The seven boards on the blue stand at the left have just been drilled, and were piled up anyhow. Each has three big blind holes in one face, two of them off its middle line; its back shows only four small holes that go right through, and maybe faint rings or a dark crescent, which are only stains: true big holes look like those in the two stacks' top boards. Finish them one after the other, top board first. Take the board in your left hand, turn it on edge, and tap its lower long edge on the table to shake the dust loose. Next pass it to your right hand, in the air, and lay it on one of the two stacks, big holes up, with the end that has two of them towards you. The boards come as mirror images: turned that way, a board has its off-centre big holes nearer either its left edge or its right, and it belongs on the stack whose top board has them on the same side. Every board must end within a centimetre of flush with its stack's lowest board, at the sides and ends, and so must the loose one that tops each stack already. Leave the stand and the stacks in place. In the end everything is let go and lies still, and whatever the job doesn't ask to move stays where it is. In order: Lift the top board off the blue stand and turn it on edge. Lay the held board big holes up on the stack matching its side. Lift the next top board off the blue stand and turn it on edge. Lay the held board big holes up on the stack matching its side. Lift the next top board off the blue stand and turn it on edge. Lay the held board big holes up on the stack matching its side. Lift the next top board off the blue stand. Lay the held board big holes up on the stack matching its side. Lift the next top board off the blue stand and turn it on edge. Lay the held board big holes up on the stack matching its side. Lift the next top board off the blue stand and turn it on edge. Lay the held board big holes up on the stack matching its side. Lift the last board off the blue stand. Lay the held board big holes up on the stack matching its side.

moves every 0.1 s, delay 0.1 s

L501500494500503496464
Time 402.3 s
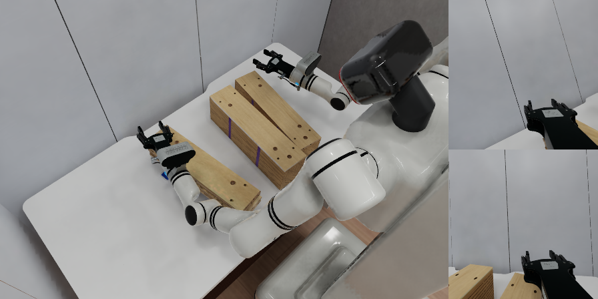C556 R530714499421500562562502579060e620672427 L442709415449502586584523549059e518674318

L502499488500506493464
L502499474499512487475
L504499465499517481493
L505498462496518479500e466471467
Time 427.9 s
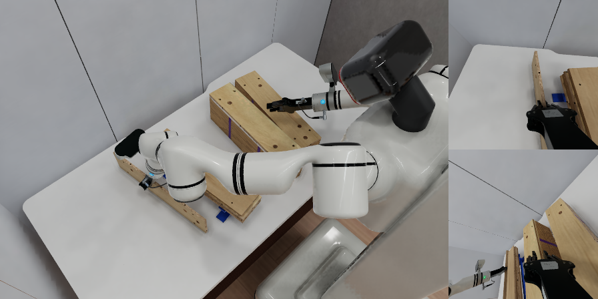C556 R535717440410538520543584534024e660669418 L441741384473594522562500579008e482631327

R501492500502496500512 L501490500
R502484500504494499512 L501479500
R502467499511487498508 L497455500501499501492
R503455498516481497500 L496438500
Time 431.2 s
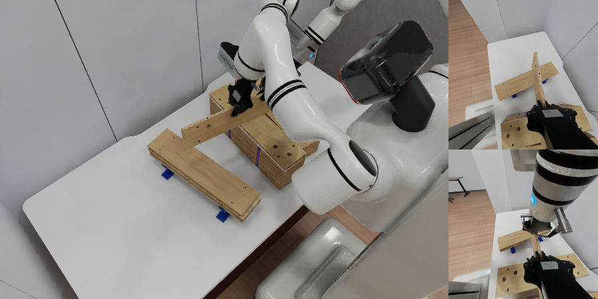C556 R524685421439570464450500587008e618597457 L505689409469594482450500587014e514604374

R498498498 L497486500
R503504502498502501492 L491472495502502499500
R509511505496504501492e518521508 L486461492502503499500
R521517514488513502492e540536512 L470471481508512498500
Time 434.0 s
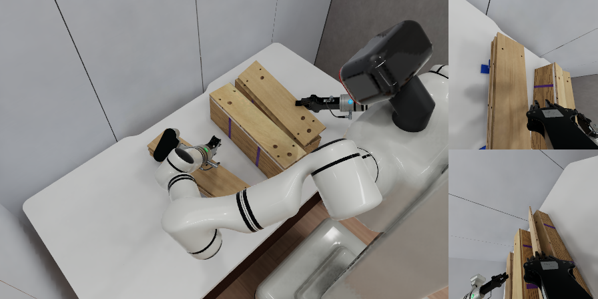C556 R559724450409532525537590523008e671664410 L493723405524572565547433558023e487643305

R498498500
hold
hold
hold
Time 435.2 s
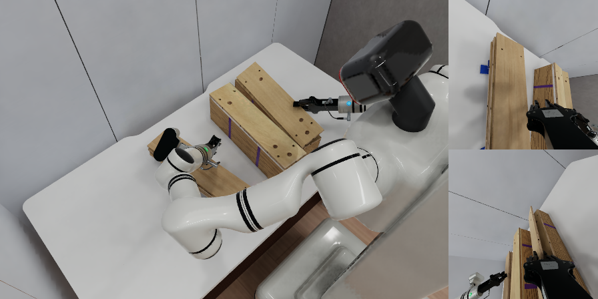C556 R558726450409532525538589526018e670665410 L493723405524572565547433557023e487643305

R514513508504501493505
R518515510502501496500
R518512511
R514506509
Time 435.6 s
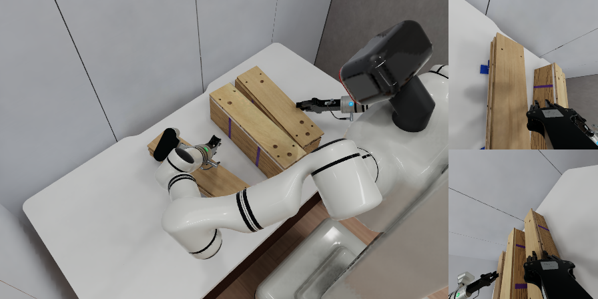C556 R563730452411537527544585530024e671664410 L493723405524572565547433557023e487643305

R508502506
R505503503
R502502502
R502502502
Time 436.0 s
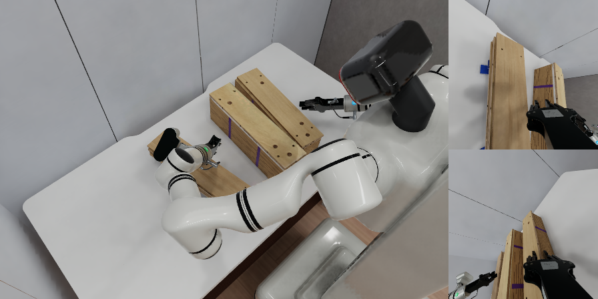C556 R565730454411537527544585530024e672663411 L493723405524572565547433557023e487643305

R502502502
R502502502
R501502501
hold
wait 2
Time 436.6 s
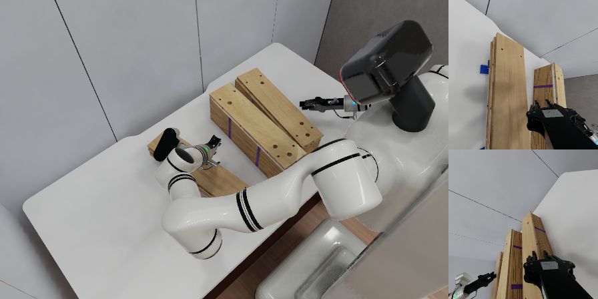C556 R566731454411538527545584530024e671663413 L493723405524572565547433557023e487643305

hold
R480499525
R459498551
R462494535
R477495506
R489500492
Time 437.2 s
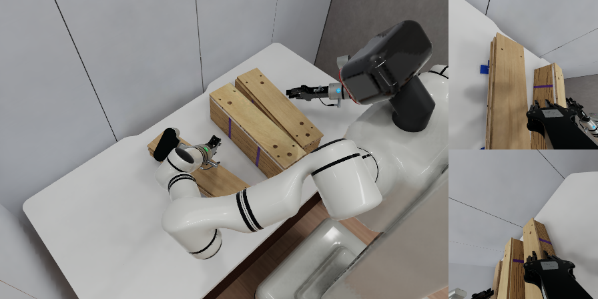C556 R555730467412538528545584529024e663665422 L493723405524572565547433557023e488643305

R490499492
R494500495 L499509500
R497500496 L498518500
R503498501 L497516495
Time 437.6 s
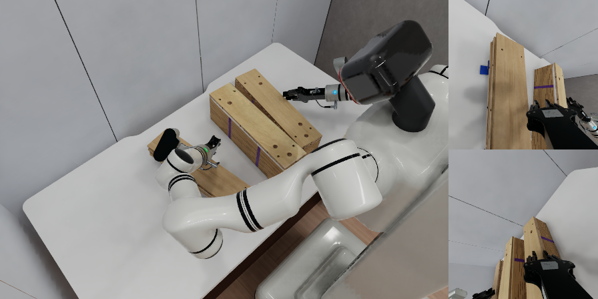C556 R552730465412538528545584529024e662666422 L492725406524572565547433557023e488644305

R508496504 L495509491
R510494506 L488504485
R510494505 L484502479
R506496502 L485502480
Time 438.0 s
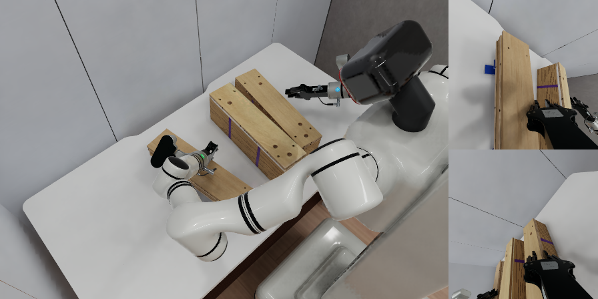C556 R555728467411538527545584529024e663664423 L490728403524571566547432556023e490647304

R503499499 L487502483
R501500498 L489490484499500501507
R501501498 L487480483499500501506
L470480474502497501515
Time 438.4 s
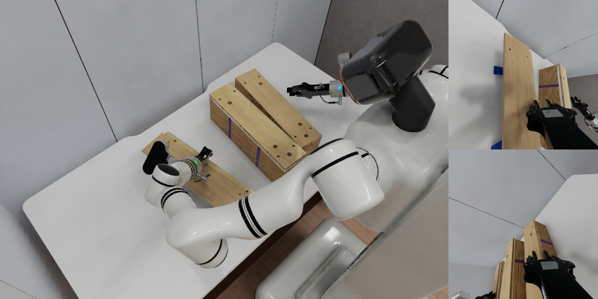C556 R555728467411538527545584530024e665663423 L486725397524572565547432557026e490645300

L457486466506495502512
L453500461507492501508
L459508464507492499500
L475518477507494497500
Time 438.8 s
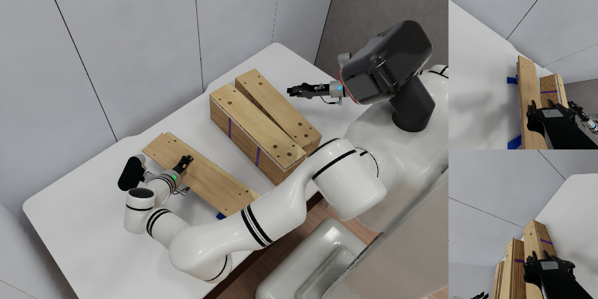C556 R556728467411538527545584529024e665663423 L470720385518566573546429553039e492645295

L486524487506495496500
L502527502505497496500
L509528510504498497500
L515516516503500497500
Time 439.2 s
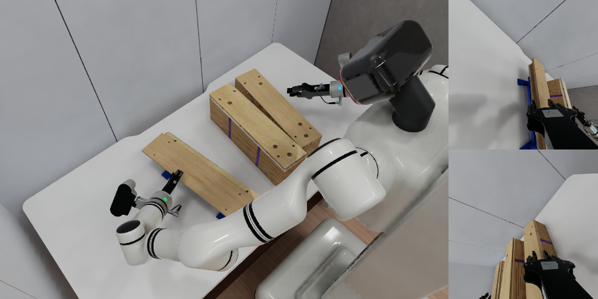C556 R556728467411538527545584530024e665663423 L465729381515559579541424550039e495653301

L515505518502500497500
L509500512
L505502502
L501503497
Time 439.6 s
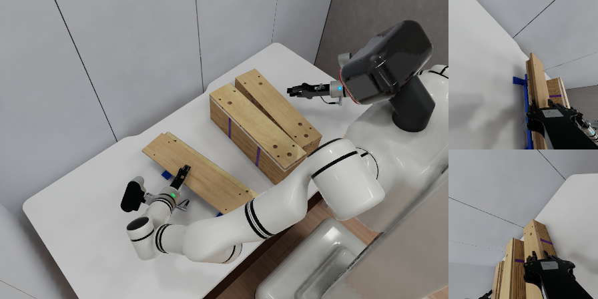C556 R556728467411538527545584530024e665663423 L469732387517556581539421547039e496656305

L501502497
L501502498
L501502498
hold
hold
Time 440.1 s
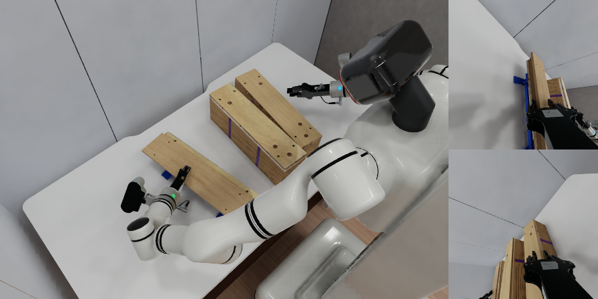C556 R556728467411538527545584530024e665663423 L469732387517557581539421547039e496656304

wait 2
L501497500500500500489
L501494501500501500489
L499489501500501501480
L499485502500500501486
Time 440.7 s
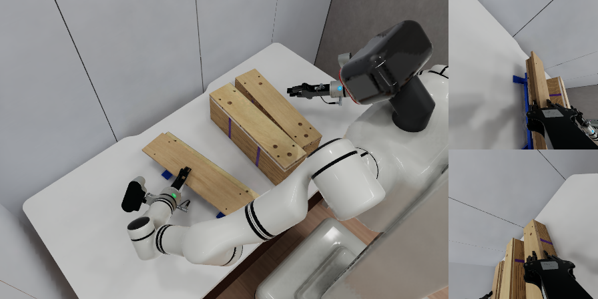C556 R556728467411538527545584530024e665663423 L470731387518557580539421547029e496656303

L501483504500500501481
L502484504500500501484
L502486504500501501480
L501492501498500502481
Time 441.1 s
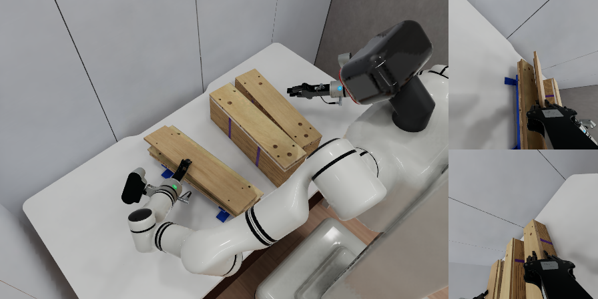C556 R556728467411538527545584530024e665663423 L471723390519555581539420546015e496653298

L500495500499499501490
L500498499499500501491
L494494493494500504492
L489487489490499508492
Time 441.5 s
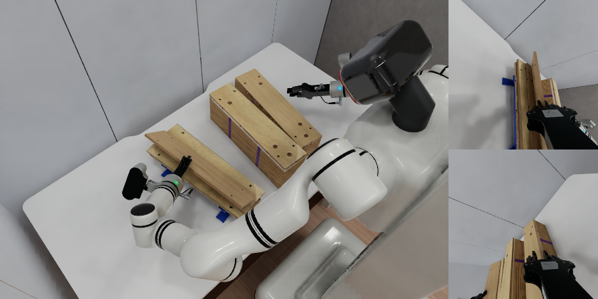C556 R556728467411538527545584530024e665663423 L472721390518557580539421547008e495650295

L479482480483499515492
L475480474479500520492
L471485470476502523492
L470490470476502523492
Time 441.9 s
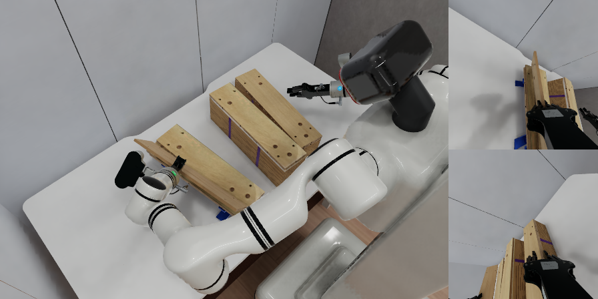C556 R556728467411538527545584530024e665663423 L465717381503578562550445567008e490633290

L475508478476503524492
L481524487476504523492e482480544
L494537501482506518492e487515543
L500544512488505513492
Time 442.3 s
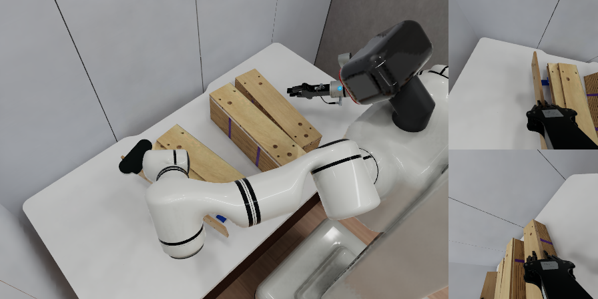C556 R556728467411538527545584530024e665663423 L456724370477592531560488579008e483619300

L507539509494503505492
L506527506497501502492
L500512503
L501504502
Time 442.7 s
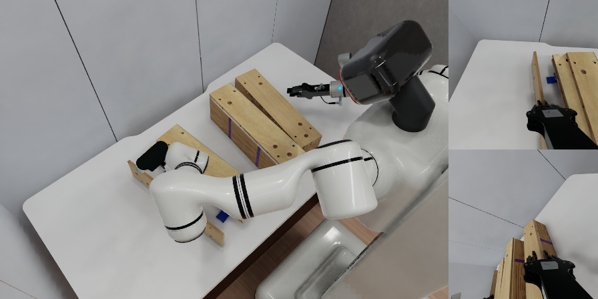C556 R556728467411538527545584530024e665663423 L456737372470593523563500578008e482630309

L500499502
L500499502
L500499502
L500499502
L500499502
L500499502
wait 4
L500503500
L500506500
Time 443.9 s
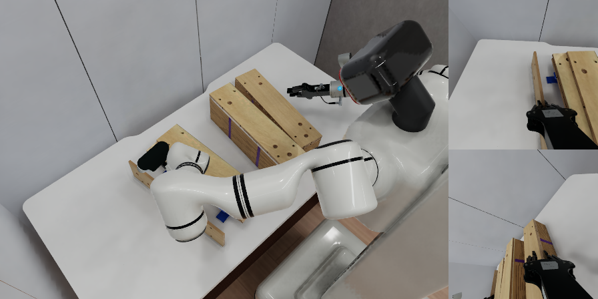C556 R556728467411538527545584530024e665663423 L457738373470592524563500578008e482631309

L500507499
L500508498
L500500500
L500500500
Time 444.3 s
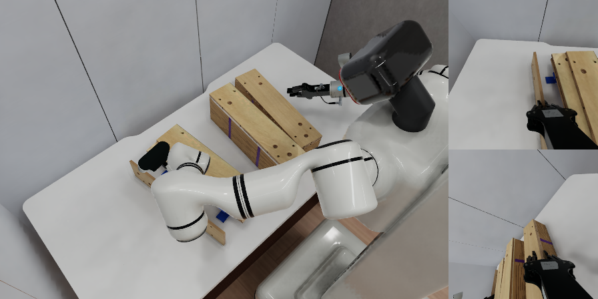C556 R556728467411538527545584530024e665663423 L457738373470592524563500578008e482632310

hold
hold
hold
hold
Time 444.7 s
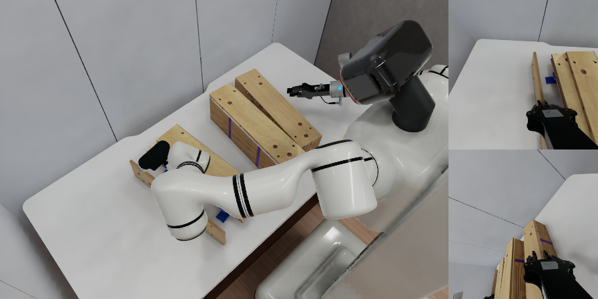C556 R556728467411538527545584530024e665663424 L457738374470592524563500578008e482631310

R500494499497499499512 L500491499501501500492
R499488497494499498512 L500481499502502500492
R496475495488498497508 L498461499503503501492
R494467491482497497500 L497446498504504501492
